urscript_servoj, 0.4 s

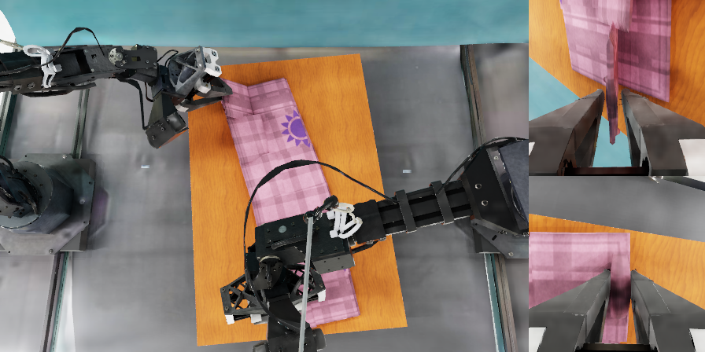R joints 12 33 -18 29 73 -101, -203 10 120, -46 -3 -89, -24 97 8, 11. L joints 36 -6 42 -60 22 165, 189 102 139, 13 -70 -70, -17 68 -72, 10. Camera -159 15 811, 27 2 -96, 1 -100 -2
servoj([0.2161, 0.5700, -0.3058, 0.5072, 1.2743, -1.7609]) # right
rq_move(216) # right
servoj([0.6369, -0.1103, 0.7362, -1.0470, 0.3805, 2.8741]) # left
rq_move(219) # left

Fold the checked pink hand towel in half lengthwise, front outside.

servoj([0.2191, 0.5554, -0.3016, 0.5063, 1.2718, -1.7622]) # right
rq_move(255) # right
servoj([0.6401, -0.1099, 0.7412, -1.0463, 0.3772, 2.8762]) # left
rq_move(255) # left
